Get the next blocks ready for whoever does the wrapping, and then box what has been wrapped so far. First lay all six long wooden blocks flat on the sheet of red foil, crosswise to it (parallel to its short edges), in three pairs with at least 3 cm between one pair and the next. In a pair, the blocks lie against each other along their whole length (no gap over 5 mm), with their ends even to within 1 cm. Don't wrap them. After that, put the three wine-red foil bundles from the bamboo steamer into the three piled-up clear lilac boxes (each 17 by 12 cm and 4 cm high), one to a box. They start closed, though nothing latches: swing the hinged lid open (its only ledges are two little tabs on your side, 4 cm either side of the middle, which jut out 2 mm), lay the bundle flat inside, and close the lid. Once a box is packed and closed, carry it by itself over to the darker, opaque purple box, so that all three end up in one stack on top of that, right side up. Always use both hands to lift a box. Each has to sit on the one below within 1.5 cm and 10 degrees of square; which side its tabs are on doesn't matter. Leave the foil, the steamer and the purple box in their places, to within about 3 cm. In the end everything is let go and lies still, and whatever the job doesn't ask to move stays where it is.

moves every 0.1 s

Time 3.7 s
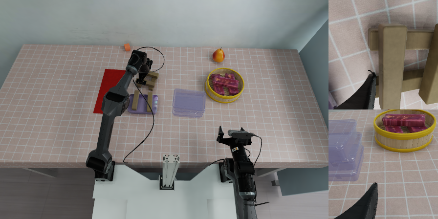C563 R581721335503541591600504495100 L474735424508597523527476593100

L501511510501500501500
L501506510502500500500
L498509507
L495513505499500500500
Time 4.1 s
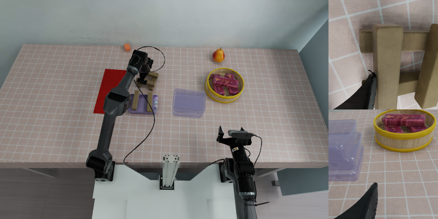C563 R581721335503541591600504495100 L475736426509597524527474593100

L494513504
L495512504
L495509503500500501460
L495506503500500501460
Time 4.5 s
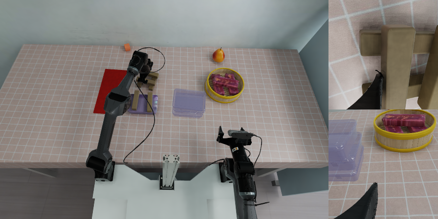C563 R581721335503541591600504495100 L475739426509597523527475593086

L499505501500500500460
L501505501500500500475
L500505501500500500488
L499504501
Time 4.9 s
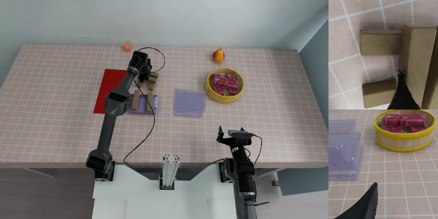C563 R581721335503541591600504495100 L475739426509597523527476593042

L499494501502500500500
L498482500503500500500
L499477501504500499500
L499474502505500499500
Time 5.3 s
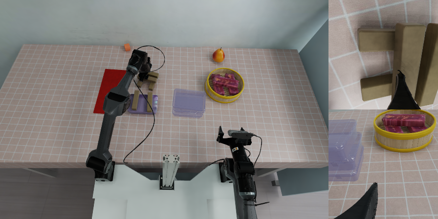C563 R581721335503541591600504495100 L475734426509596526527473592042

L499483501504500499500
L499492500
hold
L499501502
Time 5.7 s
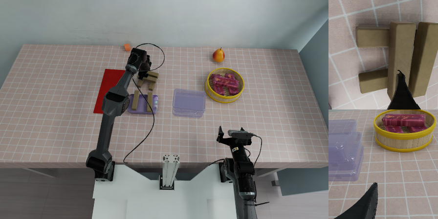C563 R581721335503541591600504495100 L475731426510596527527471592042

L499501502
L499501502
L499501502
hold
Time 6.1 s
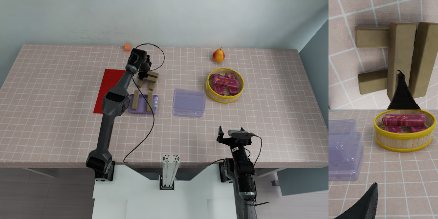C563 R581721335503541591600504495100 L475731426510595528527470592042

hold
hold
hold
L497491503500499493540
L495482506500498485540
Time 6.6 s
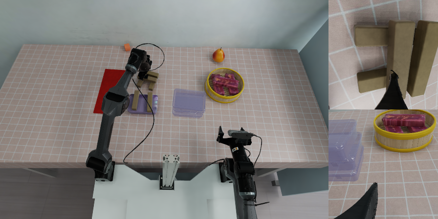C563 R581721335503541591600504495100 L476731426511595528526470592055

L495481506498497480532
L495484506498498480512
L499491502498499487500
L501496499498501493500
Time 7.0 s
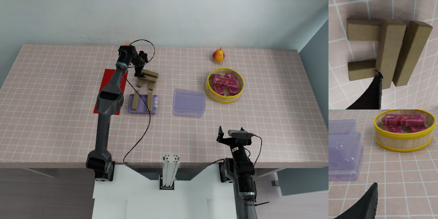C563 R581721335503541591600504495100 L473726429529592527515467593087

L503498498499502497500
L503499498
L501500498
hold
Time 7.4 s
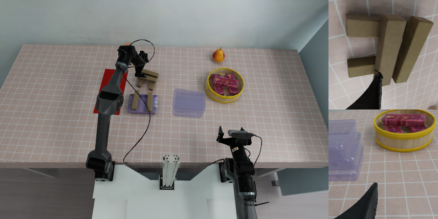C563 R581721335503541591600504495100 L474726429532591527515467593087

hold
hold
hold
hold
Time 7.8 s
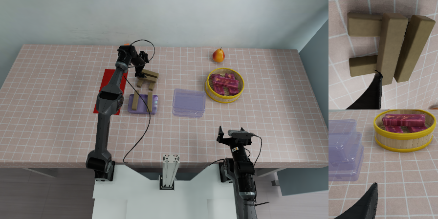C563 R581721335503541591600504495100 L474726428532591526516468593087

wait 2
L502504501500500502500
L504509501500500503500
L504519501499501508500
L505529501499502512500
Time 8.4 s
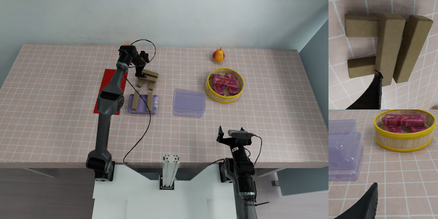C563 R581721335503541591600504495100 L474726429531591527517467593087

L505537500499503516500
L505539499499503517500
L503534501499502514500
L502527502500501510500
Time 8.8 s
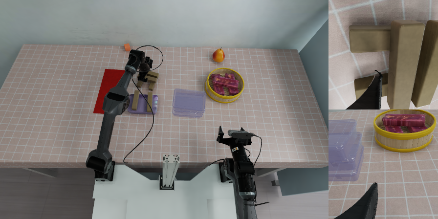C563 R581721335503541591600504495100 L476738428516596524527472592087

L500517502500500506460
L500510501500500504460
L498505501500499502468
L496502501500499501488
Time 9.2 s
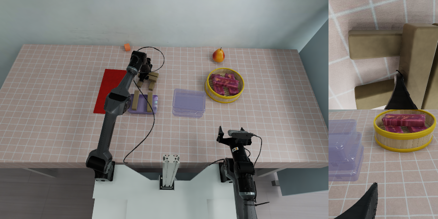C563 R581721335503541591600504495100 L476740428513596524528473592043

L497502500
L497503500
L498494500501499500500
L497485500502499500500
L497477500504499500500
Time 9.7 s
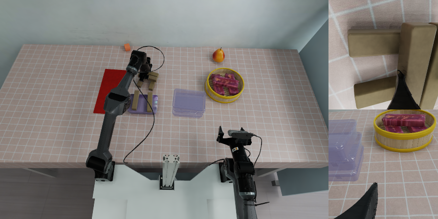C563 R581721335503541591600504495100 L476738428513596525528472592042

L498473499504499499500
L498482499503499500500
L498492500
L498500499
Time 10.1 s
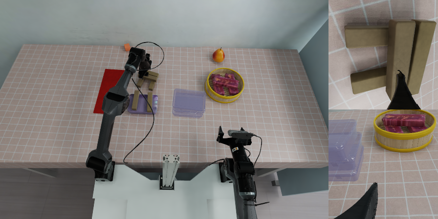C563 R581721335503541591600504495100 L476730428515595529528468591042

L497503500
L497503500
L498502500
L498502500
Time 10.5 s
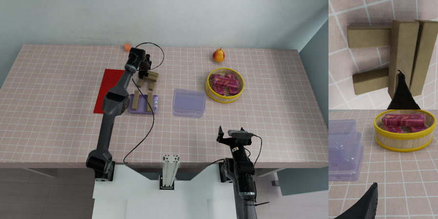C563 R581721335503541591600504495100 L476731428514595528528469591042

hold
L499499502
L500498502
hold
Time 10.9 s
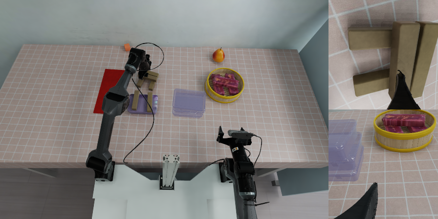C563 R581721335503541591600504495100 L475732428514595528528469591042

hold
hold
hold
hold
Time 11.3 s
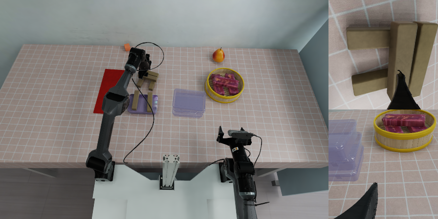C563 R581721335503541591600504495100 L476731428514595529528468591042

hold
hold
L500502499
L499502499
L500506501501501501514
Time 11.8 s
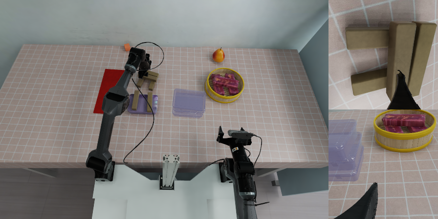C563 R581721335503541591600504495100 L476731429514595529527468591042

L502509503503503501514
L503511505504503501521
L504511505505504501514
L504516504504504502512
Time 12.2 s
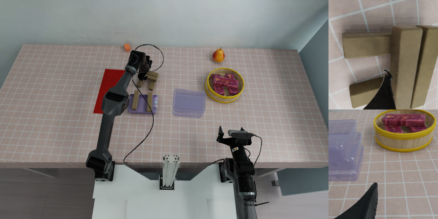C563 R581721335503541591600504495100 L475736430513594531529466590069

L504522503502504502506
L506521504501503502500
L507520505
L504521497497502502500
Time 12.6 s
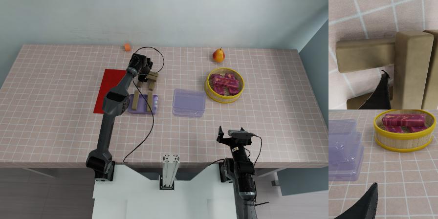C563 R581721335503541591600504495100 L475740431512594533530465589074

L502519490494502502500
L500509485493502502494
L498502481492502503494
L497501477491502503494
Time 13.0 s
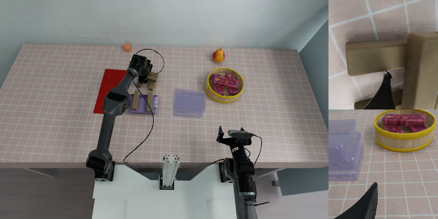C563 R581721335503541591600504495100 L475743428511595528531470590068

L497499475491502503500
L496500474491502503500
L496501475491502503500
L496501475490502503494
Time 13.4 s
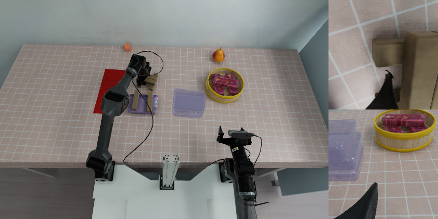C563 R581721335503541591600504495100 L473742422508597521531478592064

L496501475490502503494
L498502480492502503478
L499502486495502502481
L501502491497502501488
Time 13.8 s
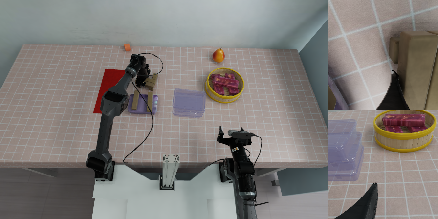C563 R581721335503541591600504495100 L471742418507599515532484593054

L502501493497501501488
L502493494500501500488
L502485494502501499490
L502479494503501499490
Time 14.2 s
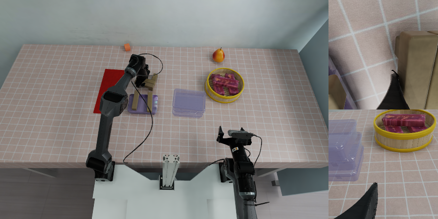C563 R581721335503541591600504495100 L471741416506599514532485594054

L502474495504501499490
L502480497504501499490
L503488498
L503495499
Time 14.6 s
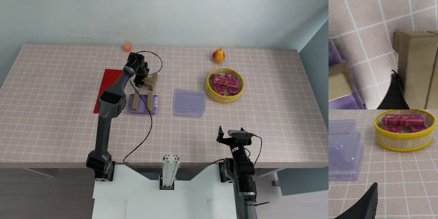C563 R581721335503541591600504495100 L470735415507598516532482593054

L503498500
L503498501
L503497501
L503497501
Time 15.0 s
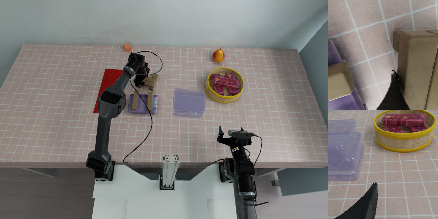C563 R581721335503541591600504495100 L471735415507598517532482593054

L502498501
hold
hold
hold
L471506504497495500490
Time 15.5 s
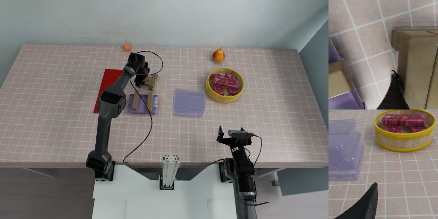C563 R581721335503541591600504495100 L471735415507598517533481593054

L442513508494491500490
L420514512494488500490
L410513514495486500490
L413513512496487499490
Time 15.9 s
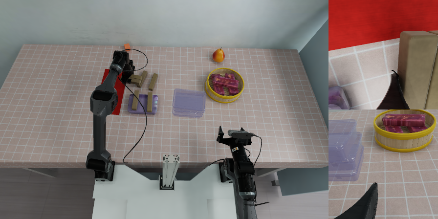C563 R581721335503541591600504495100 L447737421504599516520483596054

L418512511497487499490
L428515510498489499490
L436519509499490498490
L460526503499494498490
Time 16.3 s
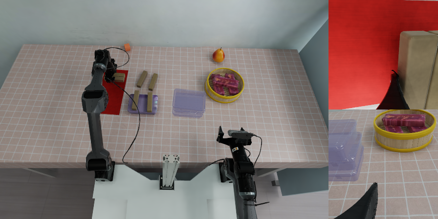C563 R581721335503541591600504495100 L423741425502599516508483598054

L481531499497497498490
L497528498498499498490
L503523499
L503516499499500498515
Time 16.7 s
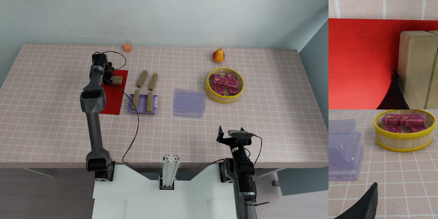C563 R581721335503541591600504495100 L419747425502599515506484599055

L502510499499500498515
L506486499500503500512
L510465499502505501500
L523463496501515504506
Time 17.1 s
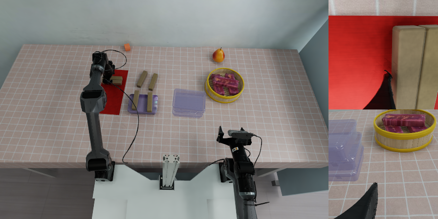C563 R581721335503541591600504495100 L420745425502599517508483598068

L534470494500524507505
L546485493499534510509
L552495494499541513507
L555499493500544514512
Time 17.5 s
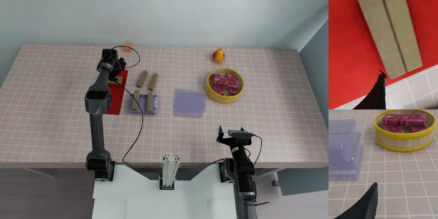C563 R581721335503541591600504495100 L434735425499598520541483589079

L555499494501545515509
L553499495502545515511
L552498495502545515507
L548499493502545516507
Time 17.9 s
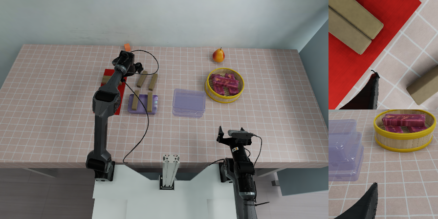C563 R581721335503541591600504495100 L455734422494597524586492551095

L545500492502545517500
L540500493502544517500
L537500495503544518500
L534498500504543518500
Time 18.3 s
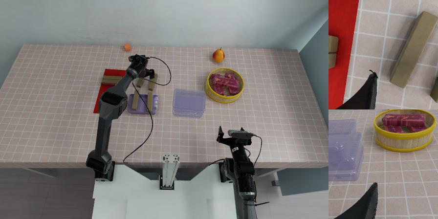C563 R581721335503541591600504495100 L469734420491595531600508503098

L534496505506543518500
L522497505504529512500
L511499504502515507500
L502501503501504502500
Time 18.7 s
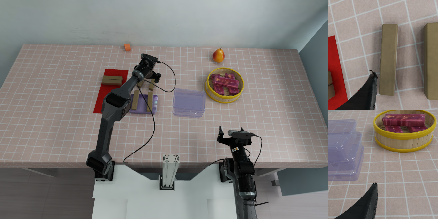C563 R581721335503541591600504495100 L476732420491592538594521472098

L498502502
L499504501
L499504501
L498504500
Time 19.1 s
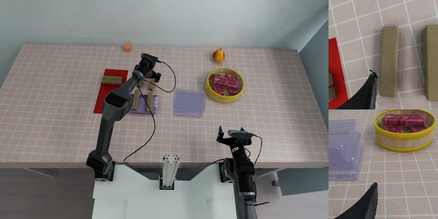C563 R581721335503541591600504495100 L476732421491592539594521472098

L498504500
L498504500
L498503500
L499503500
L499502500
hold
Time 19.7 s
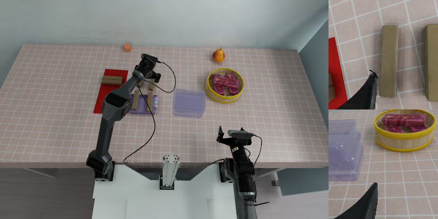C563 R581721335503541591600504495100 L476733421491592538594521472098

hold
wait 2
L499510505
L497519510500498500500
L499527513
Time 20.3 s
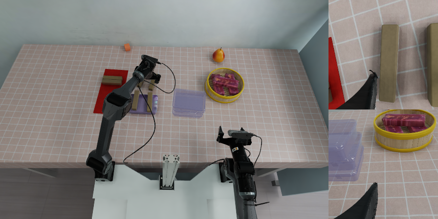C563 R581721335503541591600504495100 L476737422490592537593521472098

L501528514
L499521511501500499500
L496514508500500499500
L492502507500500497500
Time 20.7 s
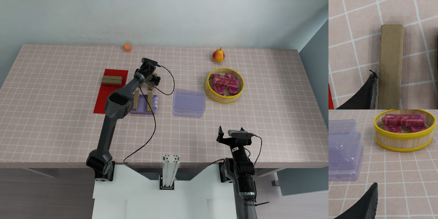C563 R581721335503541591600504495100 L475745425490592537594522472098

L490496506501500495500
L493499506499501488500
L497504504497501481500
L501503502497501482500
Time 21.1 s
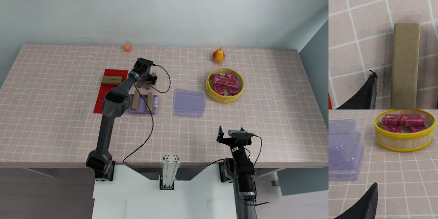C563 R581721335503541591600504495100 L471748426500594534595510471098

L502500501498500486500
L503496501500500492460
L505494501501500495460
L507495501501501497460
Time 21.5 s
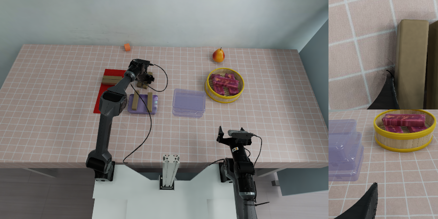C563 R581721335503541591600504495100 L471749426508595532596502472058

L509495501501501499477
L508495501501501499489
L507495501501501499490
L507482500501501499490
